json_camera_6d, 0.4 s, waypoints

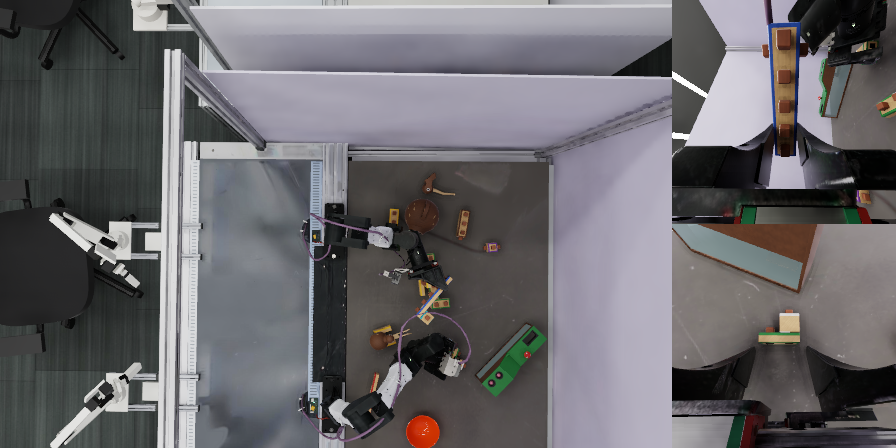R 389 459 1955, 83 30 47, -34 94 -1, 81. L 330 200 1766, 32 94 -15, 6 14 99, 31. Camera 2009, -3 -2 -100
{"right": {"position": [0.389, 0.459, 1.955], "rotation": [0.443, 0.155, -0.883, -0.339, 0.941, -0.005], "gripper": 0.081}, "left": {"position": [0.330, 0.200, 1.766], "rotation": [-0.946, 0.325, 0.012, 0.060, 0.138, 0.989], "gripper": 0.031}}

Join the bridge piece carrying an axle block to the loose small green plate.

{"right": {"position": [0.409, 0.463, 1.966], "rotation": [0.446, 0.155, -0.882, -0.344, 0.939, -0.008], "gripper": 0.081}, "left": {"position": [0.330, 0.200, 1.765], "rotation": [-0.945, 0.326, 0.012, 0.060, 0.138, 0.989], "gripper": 0.000}}
